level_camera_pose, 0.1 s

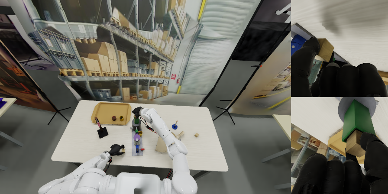R -56 1021 656, -47 87 -16, 27 -2 -96, 24, tips 15 -119 203, 15 -155 196, -3 -123 128, 10 -123 116, 29 -121 107. L -168 1204 401, 77 64 -2, 2 1 100, 25, tips -1 128 219, -3 158 202, -14 122 126, 0 125 114, 14 123 106. Camera 1255, 2 75 66, 100 -3 0
R486755414453587484527498404024t500500500i500500500m500500500r500500500l500500500 L458801350577564498502501600025t500500500i500500500m500500500r500500500l500500500

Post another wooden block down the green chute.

R486755414453587484527498404018 L458798350577564498502500600018
